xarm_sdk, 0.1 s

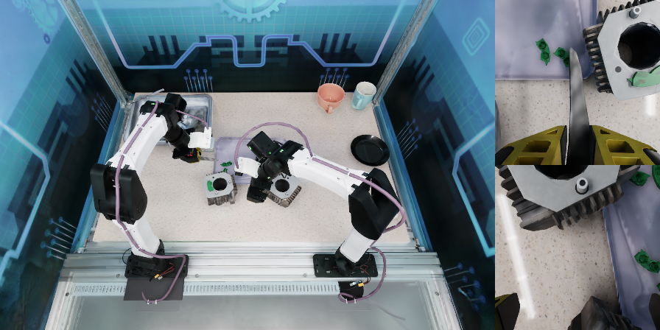R 248 -13 121, 10 37 -92, 98 -21 2, 92. L 327 176 169, 1 -37 -93, -100 4 -3, 17. Camera -169 2 960, 50 1 -86, 0 -100 -1
right.set_servo_cartesian([247.9, -13.3, 121.2, 178.8, -22.8, 78.3])
right.set_gripper_position(844)
left.set_servo_cartesian([326.8, 176.1, 168.7, -178.2, -21.5, -93.2])
left.set_gripper_position(156)

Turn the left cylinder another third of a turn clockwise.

right.set_servo_cartesian([264.7, 8.3, 131.1, 180.3, -29.2, 95.5])
right.set_gripper_position(850)
left.set_servo_cartesian([326.7, 176.1, 168.5, -178.2, -21.5, -93.2])
left.set_gripper_position(0)
